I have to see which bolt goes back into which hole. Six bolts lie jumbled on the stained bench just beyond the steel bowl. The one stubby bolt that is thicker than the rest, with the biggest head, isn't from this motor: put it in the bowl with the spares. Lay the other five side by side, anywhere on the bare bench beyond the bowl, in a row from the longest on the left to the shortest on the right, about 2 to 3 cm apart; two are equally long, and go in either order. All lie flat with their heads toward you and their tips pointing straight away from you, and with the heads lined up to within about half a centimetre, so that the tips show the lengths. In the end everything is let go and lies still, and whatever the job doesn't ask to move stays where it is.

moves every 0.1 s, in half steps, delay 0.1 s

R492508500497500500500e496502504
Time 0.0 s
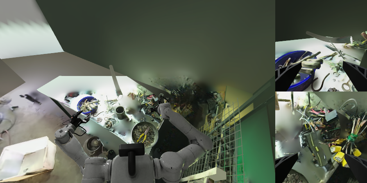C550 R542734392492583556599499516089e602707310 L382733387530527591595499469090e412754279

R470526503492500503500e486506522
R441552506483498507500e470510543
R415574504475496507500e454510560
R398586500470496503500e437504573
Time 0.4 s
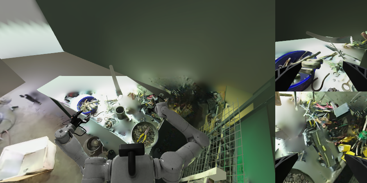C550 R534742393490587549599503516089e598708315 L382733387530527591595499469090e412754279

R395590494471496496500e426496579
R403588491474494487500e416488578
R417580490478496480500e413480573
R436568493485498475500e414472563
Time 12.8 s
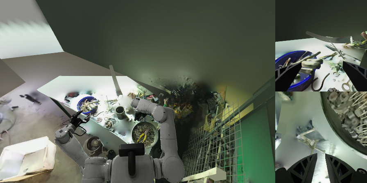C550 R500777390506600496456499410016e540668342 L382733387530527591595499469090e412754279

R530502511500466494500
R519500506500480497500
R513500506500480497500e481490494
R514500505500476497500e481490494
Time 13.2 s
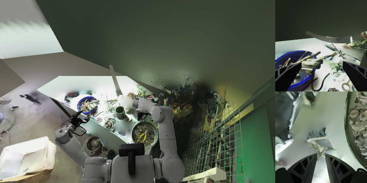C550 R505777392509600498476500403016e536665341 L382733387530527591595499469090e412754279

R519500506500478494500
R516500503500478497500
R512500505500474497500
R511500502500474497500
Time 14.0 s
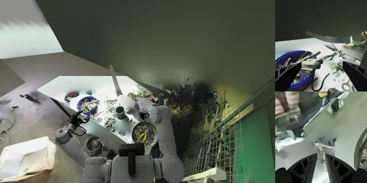C550 R509777394513599502515500401016e533662340 L382733387530527591595499469090e412754279

hold
hold
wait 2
R504510501
R504520501499498499500
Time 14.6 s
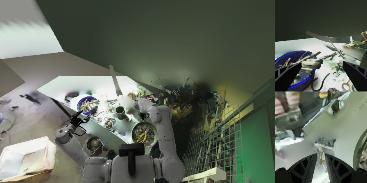C550 R509777393513599503516501401016e533662340 L382733387530527591595499469090e412754279

R504526498
R503524500
R501520501
R501516501
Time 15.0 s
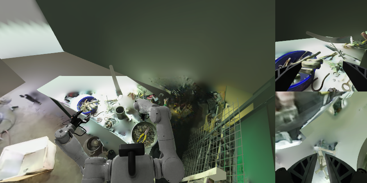C550 R510781394514599502516500401016e533665341 L382733387530527591595499469090e412754279

R500512500
R500508500
R500504500500500500483
R500502500500500500483
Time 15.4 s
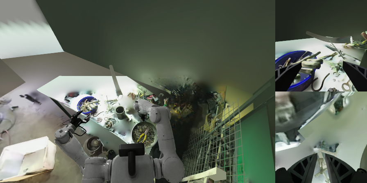C550 R510783394514599502516500401013e533666341 L382733387530527591595499469090e412754279

R500502500500498500492
R500502500500498500492
R500502500500500500492
R499496499
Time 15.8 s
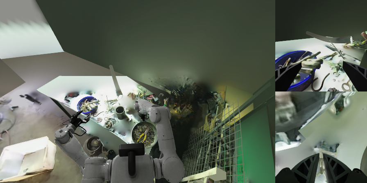C550 R510783394514599502517500401009e533666341 L382733387530527591595499469090e412754279

R499492499
R499480499
R499472499
R497470500500514500492
R499474499500528500492
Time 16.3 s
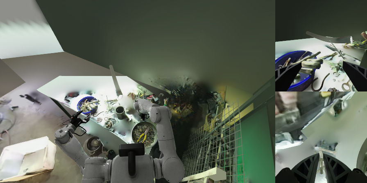C550 R510780394514599502515500401009e533664341 L382733387530527591595499469090e412754279

R497484500501518501492
R497494503
hold
hold
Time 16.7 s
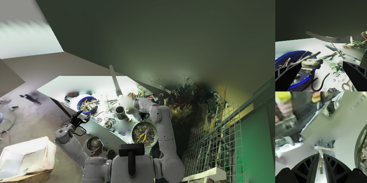C550 R510777394514599501505501400009e534663340 L382733387530527591595499469090e412754279

hold
R491498495499516501492
R485498489499532501492
R478498488500538503492
R475498486500538503492
R474498484500536503492
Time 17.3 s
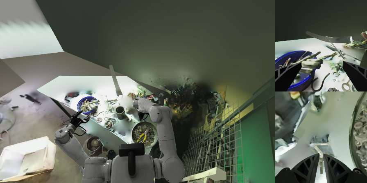C550 R507777392513599498482500402009e534663340 L382733387530527591595499469090e412754279

R474500482500536503492
R475502480499536501492e478494494
R476502481499536501492e467490492
R484500491503536497492
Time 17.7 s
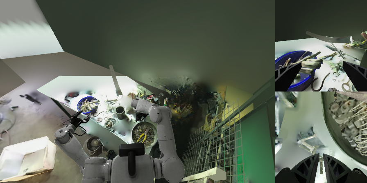C550 R502777388509599494455499411009e533663340 L382733387530527591595499469090e412754279

R485502489501536499492
R481504485501536501492
R482506484501536501492e460488485
R485506487500536500492e451488483
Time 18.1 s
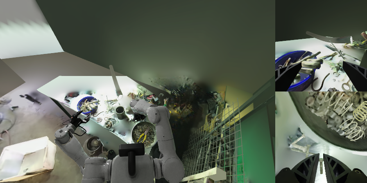C550 R498778385507599492431499427009e529663339 L382733387530527591595499469090e412754279

R493506496503534497492
R493510496501536499492
R491510495503536500492
R494512497503536500492
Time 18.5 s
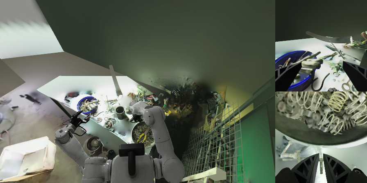C550 R495780383504599491414499449009e522662337 L382733387530527591595499469090e412754279

R498512496501536499492
R501512499501536499492e504506504
R500514497501536499492e515508508
R496512496501522501492
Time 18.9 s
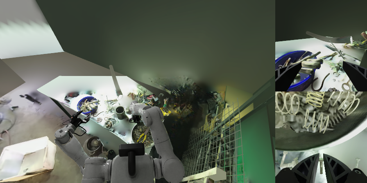C550 R495782383503600492403500475009e520662337 L382733387530527591595499469090e412754279

R497510497
R499510499
R500512500e523516513
R499510501e529516515
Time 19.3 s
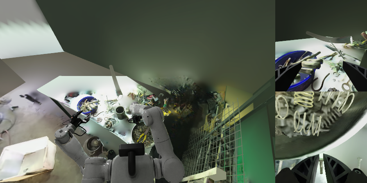C550 R494784382502600492402500480009e522663338 L382733387530527591595499469090e412754279

R494508500
R496504502
R500502503
R500502503500500500514
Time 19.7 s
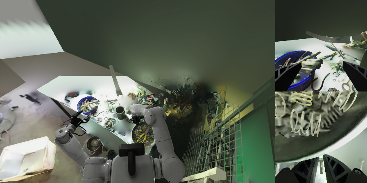C550 R494785382502600492402500480009e525665339 L382733387530527591595499469090e412754279

R500502503500500500507e509506505
Re510504504
hold
hold
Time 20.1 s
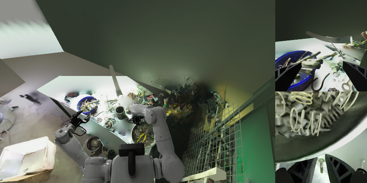C550 R494786382502600492402500480016e526666340 L382733387530527591595499469090e412754279

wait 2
R501494499
R501488499
R500472500
R499460499
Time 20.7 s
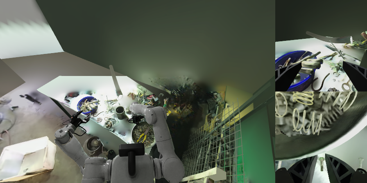C550 R494784382502600492402500480016e526665339 L382733387530527591595499469090e412754279

R500472500
R501492499e511498502
Re510504504
hold
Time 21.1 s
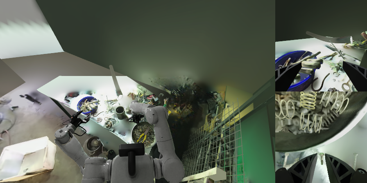C550 R494780383502600492402500480016e527662338 L382733387530527591595499469090e412754279

hold
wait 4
R502500504500498500500e501500501
R506500514504494501500e506498500
R513498525511488502500e511494499
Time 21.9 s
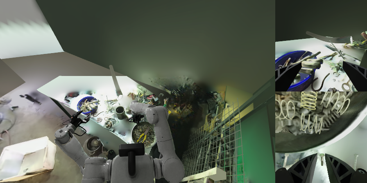C550 R494780383502600492402500479016e528662339 L382733387530527591595499469090e412754279

R522496533516484503500e517488499
R522494536514478505500e520488499
R522492536514474505500e523488499
R521492530514470505500e524486497
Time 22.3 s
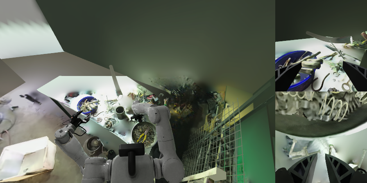C550 R498779390499600503406500465016e531660339 L382733387530527591595499469090e412754279

R519492520513468506500e524486497
R518492510509468505500e522486496
R516494503504468504500e521488497
R514494499502472504500e518492498
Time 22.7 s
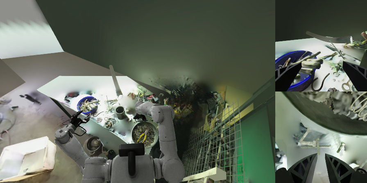C550 R501778394494599510418501443016e536658338 L382733387530527591595499469090e412754279

R511496497500480503500e514492496
R508496497501488501500e508494497
R504498498e504496498
hold
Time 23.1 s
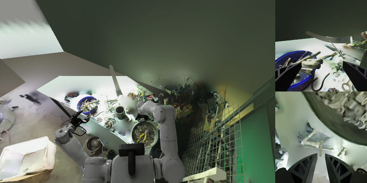C550 R503778393491599510426500432016e539657338 L382733387530527591595499469090e412754279

hold
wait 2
R501508501512504511500
R500520500524508521500
R505528491512506514500
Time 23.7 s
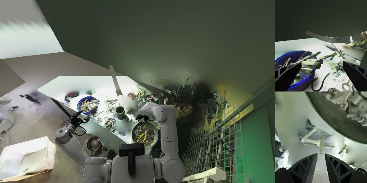C550 R502779394485597518426501433016e540656338 L382733387530527591595499469090e412754279

R503526494
R497518503
R497514503
R497510503
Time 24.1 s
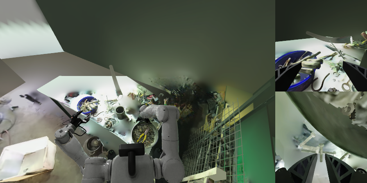C550 R503783393481596521424499435016e543658339 L382733387530527591595499469090e412754279

R499508501
R500504503501500499484
R500502503501500499484
hold
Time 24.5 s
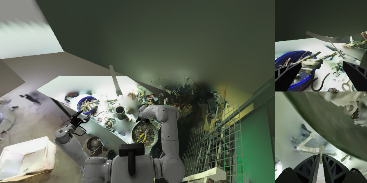C550 R502784394482596521424500435005e543659339 L382733387530527591595499469090e412754279

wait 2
R501496499
R503492497
R501480499
R500472500
R499472499500516503496
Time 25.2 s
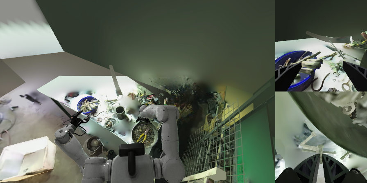C550 R503782394482596521424501435004e543657338 L382733387530527591595499469090e412754279

R497474497500528503496
R497484497500518500496
R497494497
hold
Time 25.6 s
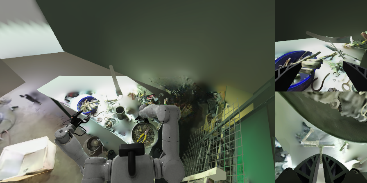C550 R503778394484596524417500445004e543655337 L382733387530527591595499469090e412754279

hold
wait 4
R480498495493510496496
R461496489485520492496
R437496486485522492496
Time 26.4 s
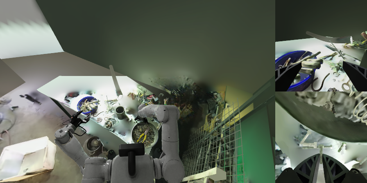C550 R501778392488597520413500450004e541655337 L382733387530527591595499469090e412754279

R431500484485524492496
R427506483484524494496
R430510485484522494496
R444518490483522495496
